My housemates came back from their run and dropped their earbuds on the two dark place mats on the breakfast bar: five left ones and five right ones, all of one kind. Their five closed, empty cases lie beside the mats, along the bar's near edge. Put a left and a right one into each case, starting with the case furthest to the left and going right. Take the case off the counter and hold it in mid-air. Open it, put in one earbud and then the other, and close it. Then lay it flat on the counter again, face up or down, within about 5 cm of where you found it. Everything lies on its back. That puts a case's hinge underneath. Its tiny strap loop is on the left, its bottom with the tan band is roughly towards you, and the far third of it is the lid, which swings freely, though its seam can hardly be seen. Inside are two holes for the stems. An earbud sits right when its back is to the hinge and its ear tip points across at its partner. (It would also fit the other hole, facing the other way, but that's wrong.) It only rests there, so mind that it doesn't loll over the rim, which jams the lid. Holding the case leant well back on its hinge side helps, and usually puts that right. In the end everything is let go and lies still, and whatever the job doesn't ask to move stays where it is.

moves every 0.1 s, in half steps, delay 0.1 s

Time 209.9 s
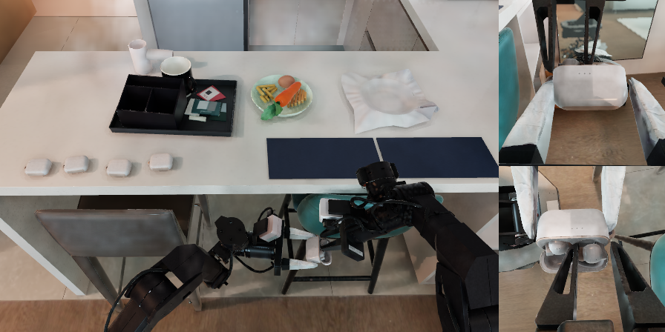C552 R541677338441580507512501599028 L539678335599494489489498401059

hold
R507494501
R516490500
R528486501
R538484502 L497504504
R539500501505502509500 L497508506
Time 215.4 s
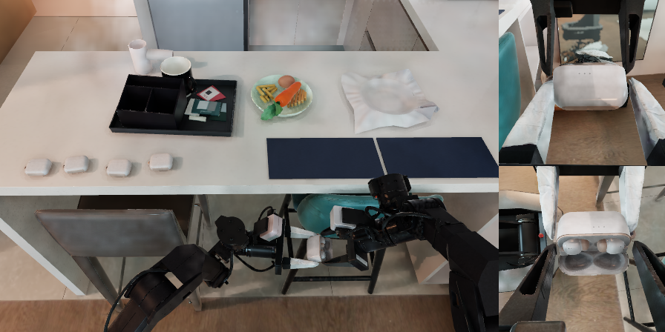C552 R541676334429570507510500599065 L539677335599493489489500401059

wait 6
R503500501500500500493
R507502501500502500493
R505502502500502500491
R504500500500500500494
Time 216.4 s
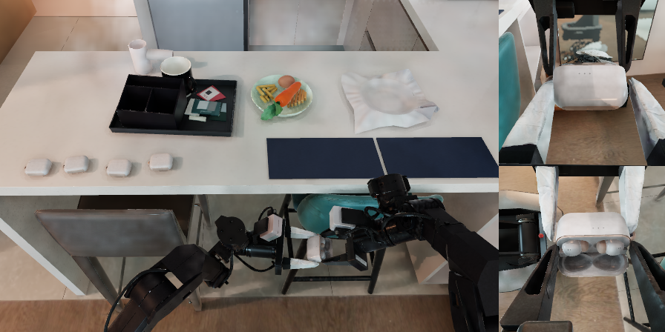C552 R541677334429570507510500599060 L539677335599493489489500401059

R503500501500500500495
R503500501500500500495
R503500501500500500505
R503500501500500500490
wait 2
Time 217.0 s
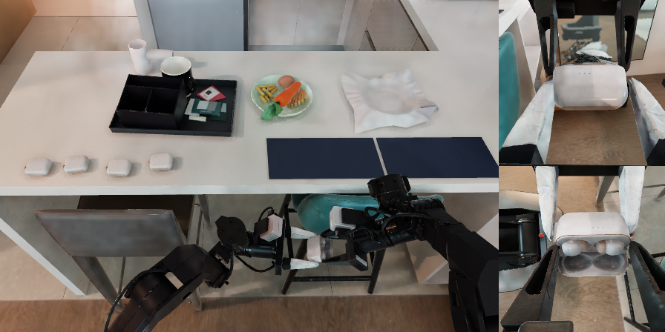C552 R541677334429570507510500599059 L539677335599493489489500401059

hold
hold
R503498501501502502507
R504496503
R509494500
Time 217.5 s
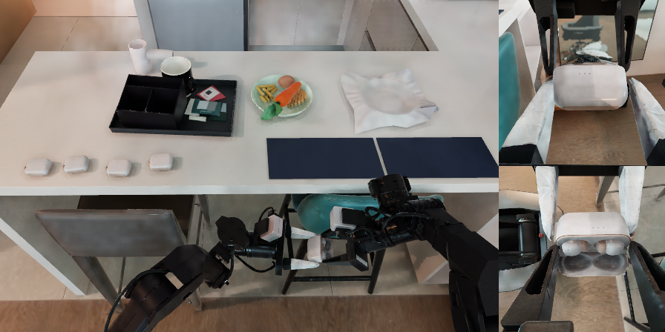C552 R541677334428570507510500599059 L540677335599493489489500401059

R513492500
R510492501
R508496502 L496502502
R508498502 L495504503
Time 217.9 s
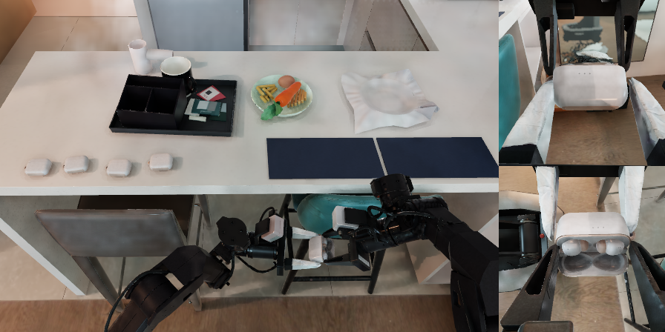C552 R542676334428569507510501600059 L540676334599492489489500401059

R508498502 L495506503
R508498502 L496504505
R508498502 L495504503
R508498502 L495506503
R508498502 L496504502
R502500504 L496504505
R496504502502500499500 L496506505
R493506499 L496504502
R495504498499500498514 L496504502
R496502497
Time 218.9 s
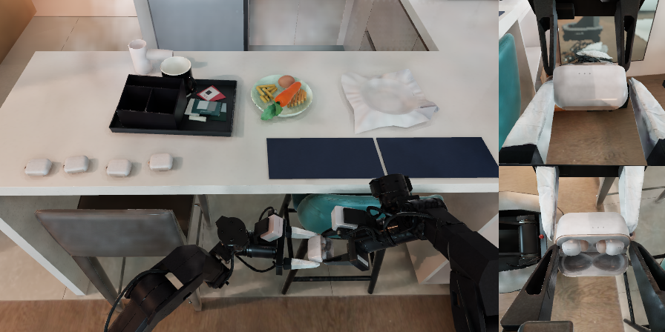C552 R541676334428569507510500599061 L540677335599492489489500401059

R496502497500500500496
R497502499500500500491
R496500497
R496500497
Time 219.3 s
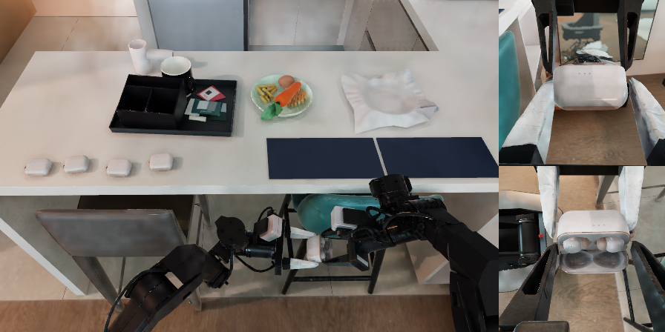C552 R541676334428569507510500599063 L539678335599493489489499401059

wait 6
R500504500
R501506502
R501504502500500500493
R501502502500500500493
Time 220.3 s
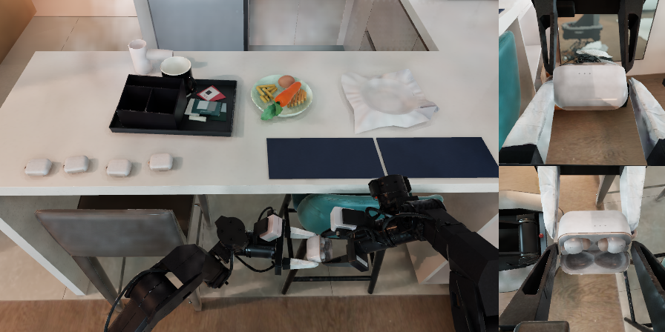C552 R541677334428569507510500599061 L539678335599493489489499401059

hold
hold
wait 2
R498500501500500500494
R500500500500500500494
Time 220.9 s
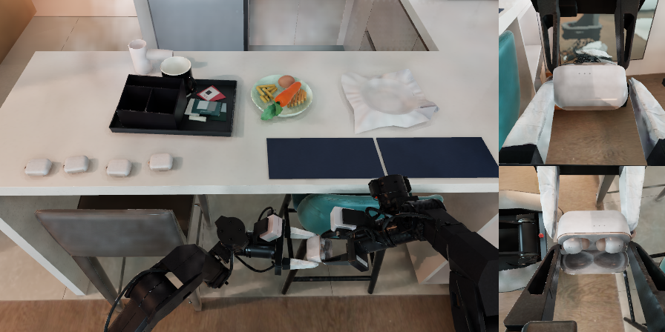C552 R541677334428569507510500599055 L539678335599493489489499401059

hold
hold
hold
hold
R500500500500500500511
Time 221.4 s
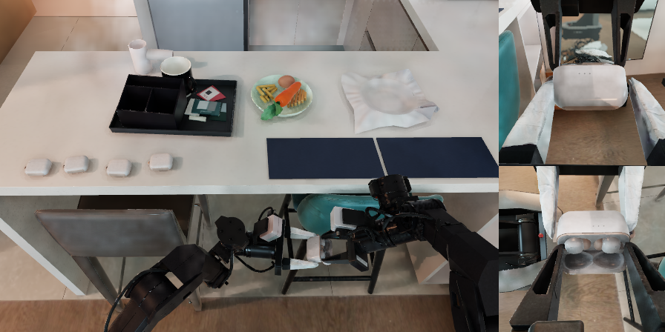C552 R541677334428569507510500599051 L539678335599493489489499401059

R500500500500500500511
R500500500500500500506
hold
hold
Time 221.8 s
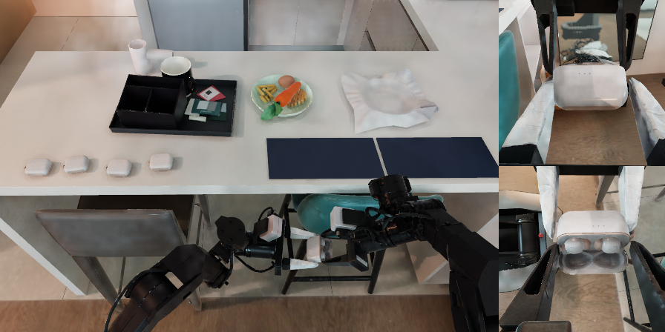C552 R541677334428569507510500599061 L539678335599493489489499401059

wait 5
R507494501
R517488502502502504500
R524486503502502504478
R530486500501502502478
R527500499498502501460
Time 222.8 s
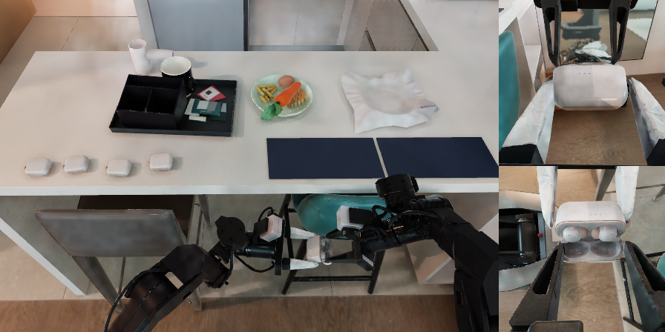C552 R544676334428569508511500599046 L539678335599493489489499401059

R526514497498502501460
R523532497500500504472
R520544496499500507492
R503548496497502511500
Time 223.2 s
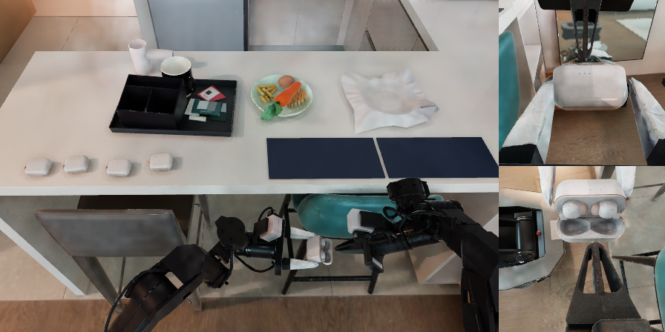C552 R549678334426567509511499599000 L539678335599493489489499401059

R485544497496500514500
R477524499499498507500
R477508499
R489488501
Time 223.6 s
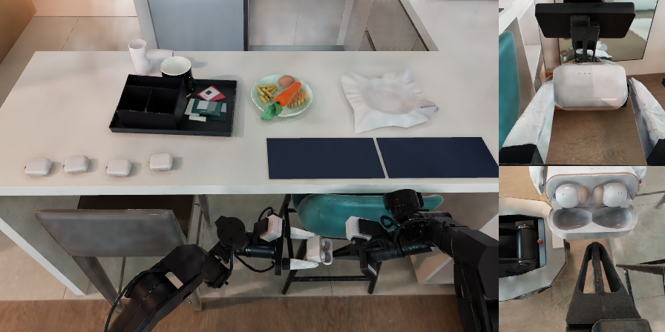C552 R547685334422562508511501599000 L539678335599493489489499401059

R503474501503502501500
R506468503
R504464503
R495466503
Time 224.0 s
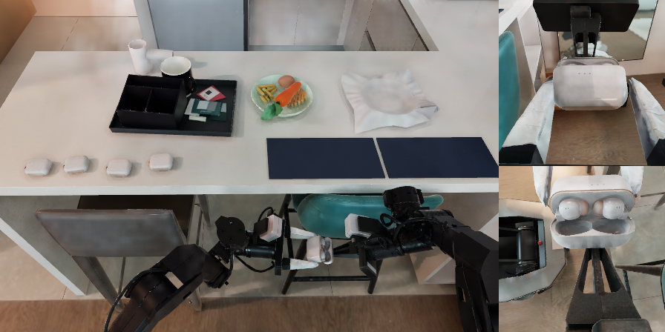C552 R547681334422563509511500599000 L539678335599493489489499401059

R487468500500498500500
R484474500
R482478501
R484486500
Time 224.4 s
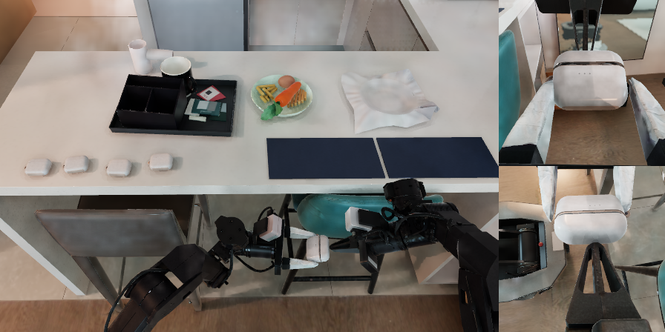C552 R545676334423563509512500599000 L539678335599493489489499401059

R485492501
R496488500
R505482497501498502500
R515472499
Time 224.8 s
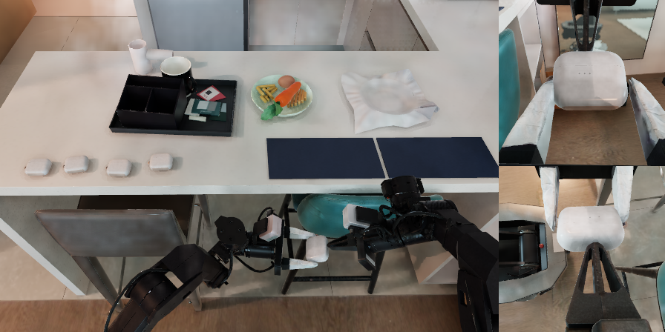C552 R544674334422563508511500599000 L539678335599493489489499401059

R521466500
R514476504
R504490503
hold
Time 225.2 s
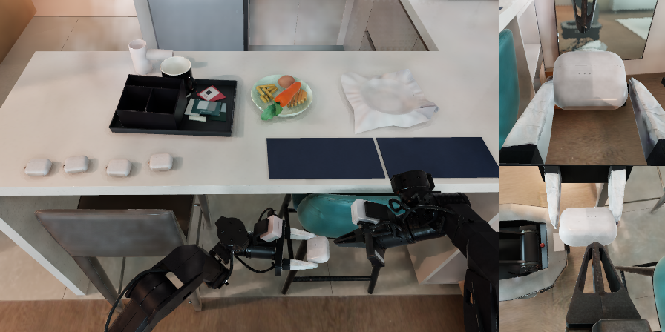C552 R547669334422562509511500599000 L539678335599493489489499401059

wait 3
R504498503500504500540 L476498518498488501490
R509498504500506500540 L450496534498478501490
R508498502500506500540 L454496532499480503490
R508498502500506500529 L451496536497478504490
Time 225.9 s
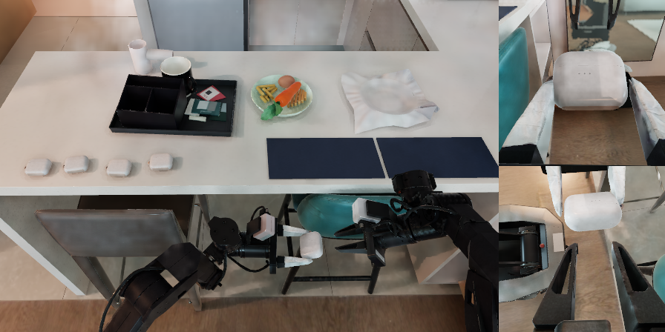C552 R547669334422562510513501599037 L534677338600493497497499400059

R507496505500506500516 L444498539496472505490
R507496505500504500506 L449500532497476504490
R507498505502504499500 L447498540497472504490
R510498506502506499500 L445498546496468505490
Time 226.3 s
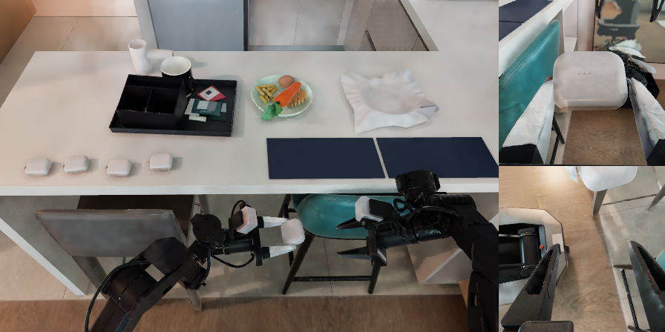C552 R548668335422562512516501599059 L525676345599496515514497401059

R507496505 L457498534497476504490
R509498504499506498500 L456498537497474504490
R509498504499506498500 L450500545496468505490
R507496505 L457500534496476505490
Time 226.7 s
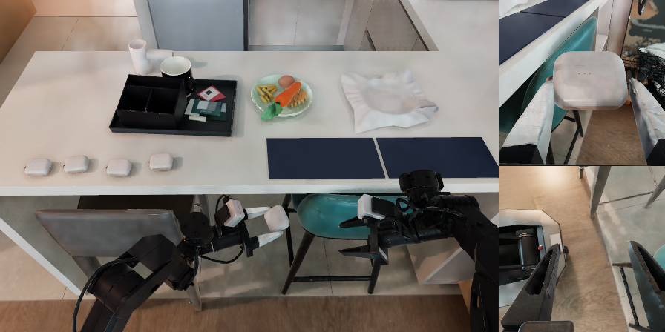C552 R549668336423562514519501598059 L516676354594498534534496406059

R507496505500504500500 L456498535497476504490
R509498504500506500500 L449498544496470505490
R507498505 L457502534496476505490
R507498505502506499500 L456498537497476504490
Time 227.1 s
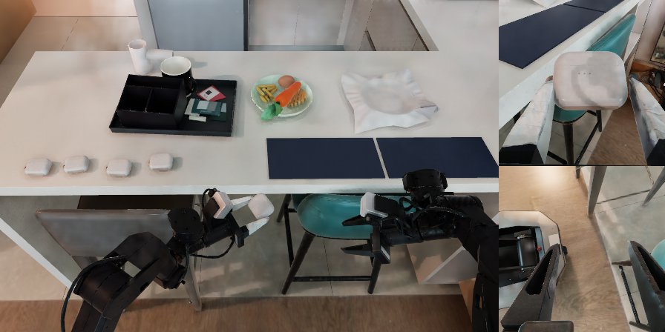C552 R551667337423562517522501598059 L507675361586501551551495414059

R509498504500506500500 L449500544497470504490
R508498502 L457500534497476504490
R509498504500506500500 L456498535496474505490
R508496507502506499500 L450498545496468505490
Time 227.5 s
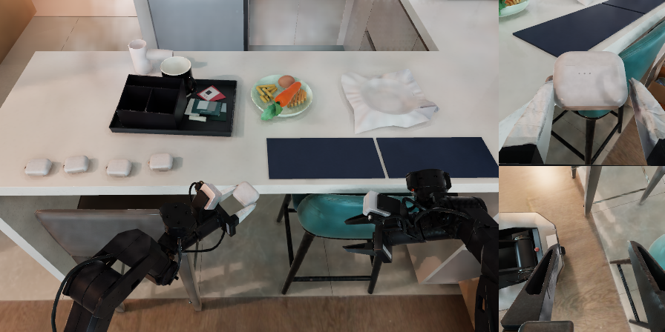C552 R552667338424562519525501597059 L499674369575503566566495425059

R506496503 L460496535497478504490
R506498503500506500500 L456494537499476503490
R509498504499506498500 L450494545497468504490
R509498504 L460494535497476504490
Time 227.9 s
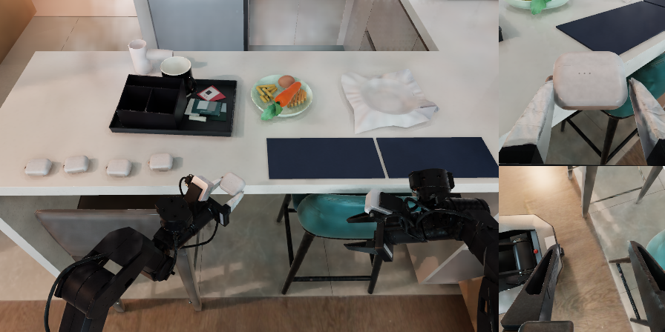C552 R553666338424562522528501596059 L490674377561507579579496439059

R507498505502504499500 L458492536499476503490
R507498505500506500500 L450492545499470503490
R506498503 L459496538497476504490
R508498502500504500500 L457500539496476505490
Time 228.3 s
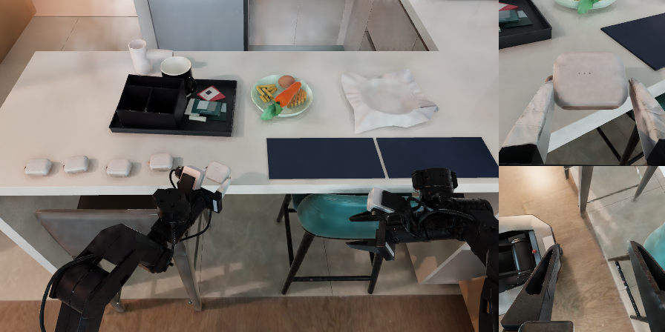C552 R554666339425562523531501595059 L481672385545509589589497455059

R509498504502506499500 L451502545496470505490
R506498503 L461502537497476504490
R505498502500504500500 L471518531487480505490
R506498503 L475534529477478508490
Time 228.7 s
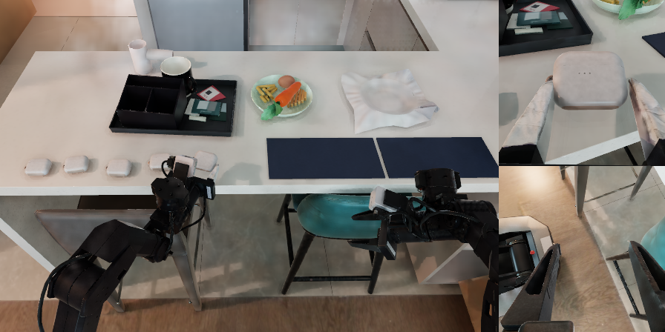C552 R555666340426562526533501594059 L473671392528513595596498472059

R506500503 L485526519482486505490
R504500503502504499500 L499524510484492504490
R504498503 L502530508480492504490
R504500500 L506528506481494503490
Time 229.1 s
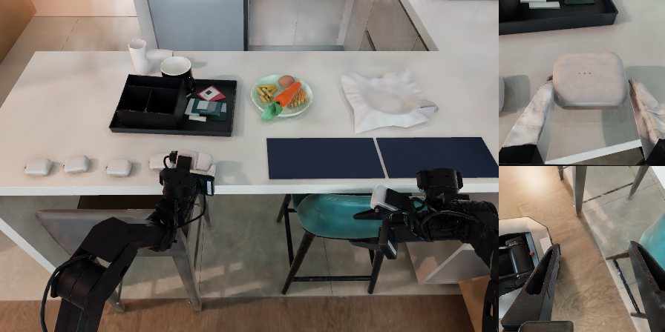C552 R556665340426562527535501594059 L470677395518527595598499482059

R505498502 L509524504486496503490
R504500503 L508518502490498503490
R504500503500502500500 L504518503492498502490
L501518502492498502490
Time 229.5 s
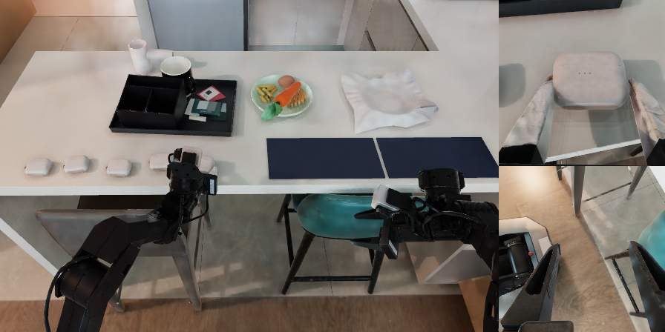C552 R556665340426562528536500593059 L471680396515535592599500484059

L501520502490498503490
L503522501489498501490
L503518501492498502490
L503512501
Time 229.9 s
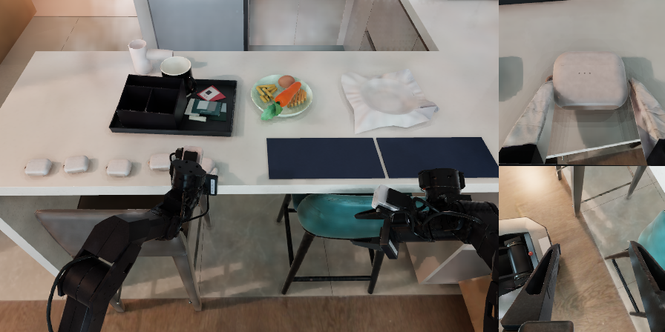C552 R556665341426562528536500593059 L471683396513540591599500486059

L503508501
L502506499
L502506499
L502506499
L502506499
hold
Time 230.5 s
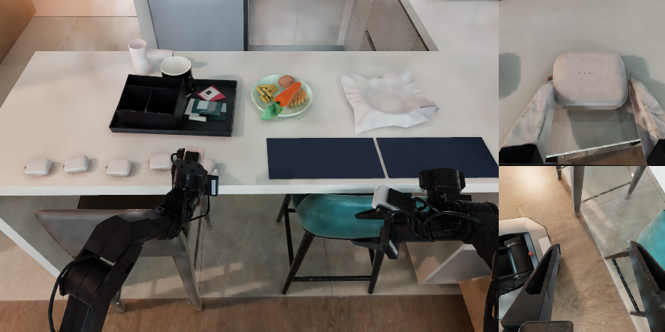C552 R556665341426562528536500593059 L471684396512541590599501486059

hold
hold
hold
L499500498499500498514
L497502499499500498513
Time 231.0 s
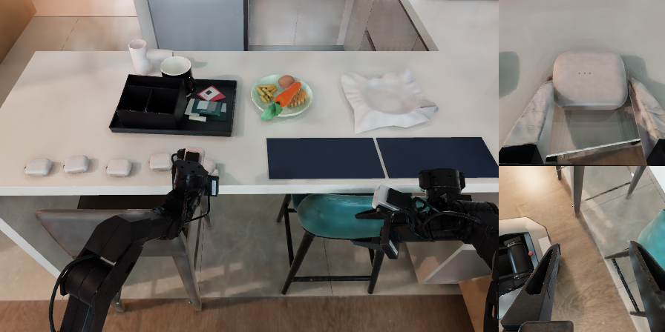C552 R556665341426562528536501593059 L471684396512542590599501486060

L496486484500500500510
L492470468
L491446450500500500506
L493430440500500500506
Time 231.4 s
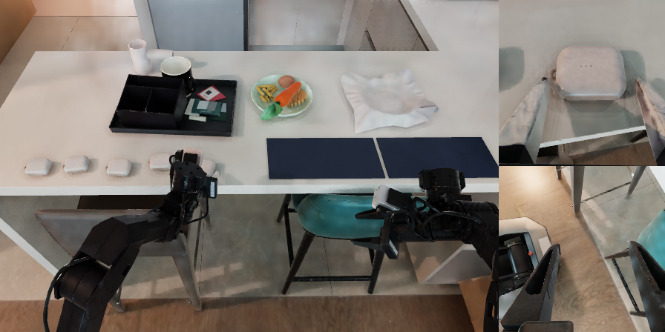C552 R556665341426562528536501593059 L470681393512542590599501486072

L493416440
L492410443
L495440466
L497476486
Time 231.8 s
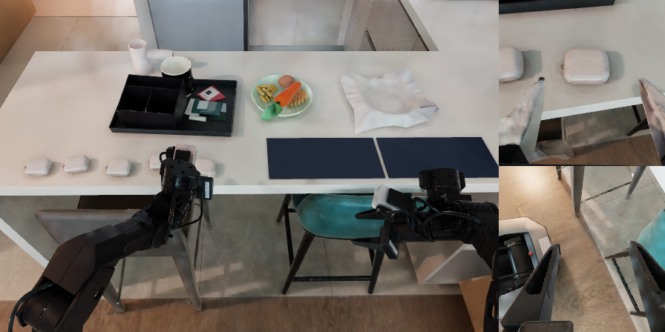C552 R556665341426562528536501593059 L469666382512541590599501486076

L498506496
L497512499
L497510499
L499508498
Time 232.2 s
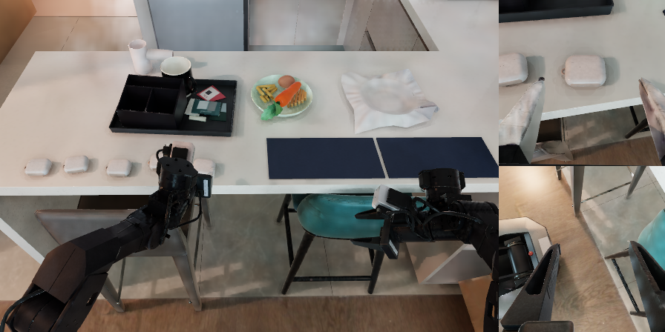C552 R556665341426562528536501593059 L469663382512540591599500486076

L499506498
L497504499
hold
hold
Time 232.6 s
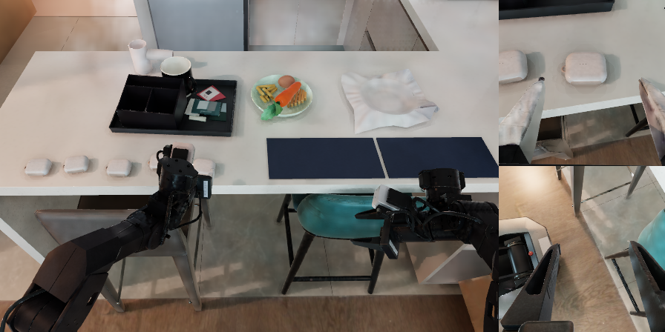C552 R556665341426562528536501593059 L469664381512541590599500486076

hold
hold
hold
hold
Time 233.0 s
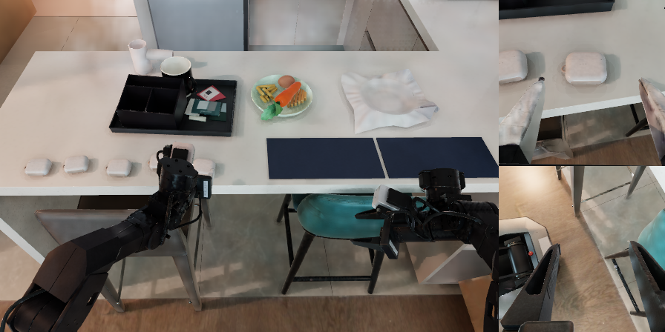C552 R556665341426562528536501593059 L469664381512541590599500486076

hold
hold
hold
hold
